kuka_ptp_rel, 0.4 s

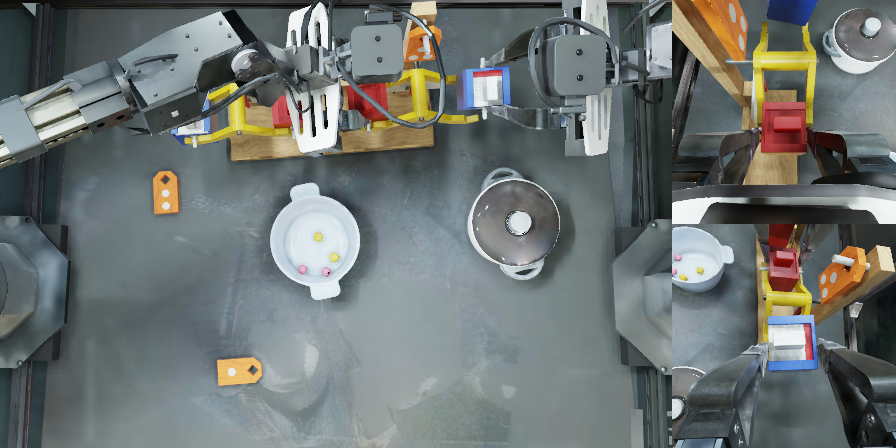R joints -55 -21 35 46 47 -88, 219 -170 232, 12 73 -67, 97 7 25, 40. L joints 29 18 -4 163 -47 -147, 223 -24 163, 6 -54 -84, -100 -8 -1, 40. Camera -2 -9 857, 12 1 -99, 1 -100 -1

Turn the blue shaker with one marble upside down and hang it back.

R: PTP_REL {A1 -0.09, A2 0.23, A3 -0.01, A4 0.18, A5 -0.07, A6 -0.27}
R: GRIP(0.0)
L: GRIP(0.0)
